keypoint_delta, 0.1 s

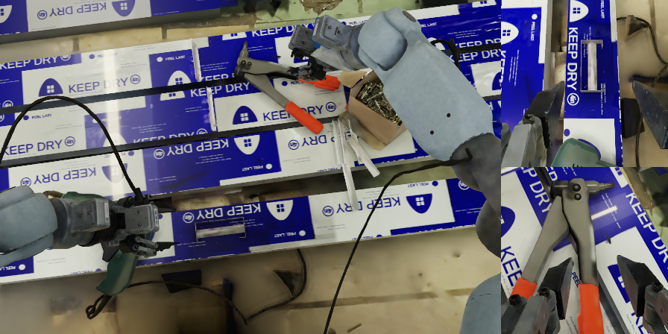R 87 1180 479, -45 86 23, 28 -11 95, 41. L -136 1095 136, 63 77 8, 13 0 -99, 58. Camera 1331, 0 98 22, 100 0 0

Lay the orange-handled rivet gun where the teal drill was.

R498509497500501502501501501 L500500500501500495499500504
